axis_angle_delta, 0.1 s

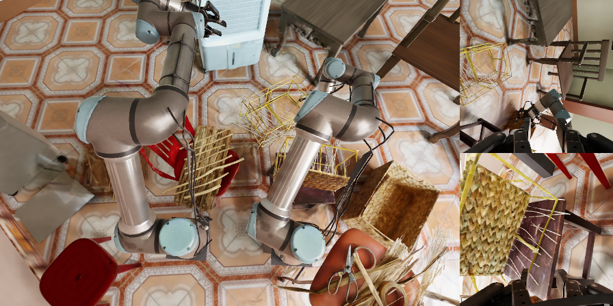R 570 -367 447, -76 9 -65, 65 24 -72, 40. L 769 124 818, 12 -86 -49, 18 -47 87, 37. Camera -22 58 1471, 38 0 -93, 6 -100 2

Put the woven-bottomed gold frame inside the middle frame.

right position: -5.7 -1.0 4.6; rotation: -0.19 0.94 -0.28 16.6; gripper: 4.0
left position: 0.0 0.0 0.0; gripper: 3.6
